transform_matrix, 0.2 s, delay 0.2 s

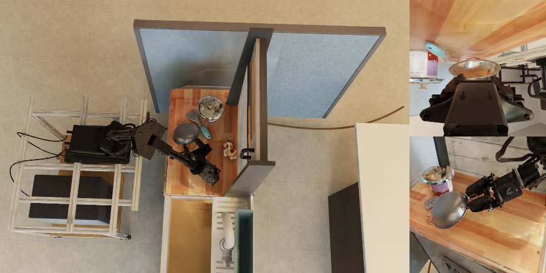R 261 7 67, -49 73 -48, -83 -56 1, 35. Camera 333 -344 1420, -2 28 -96, 100 10 0
matrix: 0.260 -0.831 -0.492 0.261 -0.402 -0.557 0.727 0.007 -0.878 0.009 -0.479 0.067; gripper: 0.035

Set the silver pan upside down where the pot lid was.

matrix: 0.309 -0.836 -0.454 0.264 -0.478 -0.549 0.685 -0.005 -0.822 0.006 -0.569 0.040; gripper: 0.031
